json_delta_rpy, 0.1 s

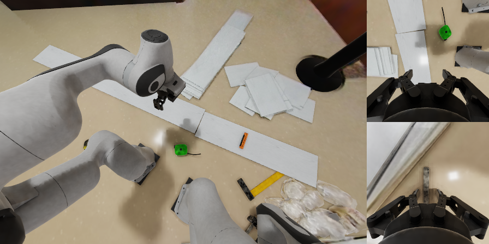R 57 -542 24, -9 2 -100, 22 98 0, 50. L 316 192 288, -6 1 -100, -100 1 6, 85. Camera 113 -41 830, 28 18 -94, 54 -84 0

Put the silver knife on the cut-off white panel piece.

{"right": {"grip": 0.59}}
